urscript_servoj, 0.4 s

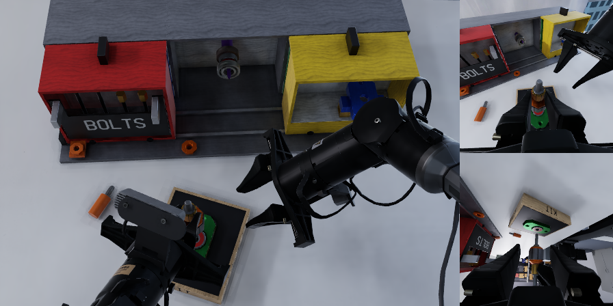R joints 27 101 -64 54 59 72, 256 -9 121, -13 69 -72, -97 -23 -4, 47. L joints -71 71 -26 -87 -40 57, 230 76 144, 80 -32 -51, -38 -92 -2, 20. Camera -9 17 755, 48 0 -88, 1 -100 0
servoj([0.4626, 1.7691, -1.1222, 0.9401, 1.0356, 1.2492]) # right
rq_move(132) # right
servoj([-1.2401, 1.2474, -0.4483, -1.5147, -0.6916, 0.9961]) # left
rq_move(204) # left

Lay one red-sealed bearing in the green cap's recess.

servoj([-1.2379, 1.2788, -0.4309, -1.4535, -0.6847, 0.9099]) # left
rq_move(234) # left
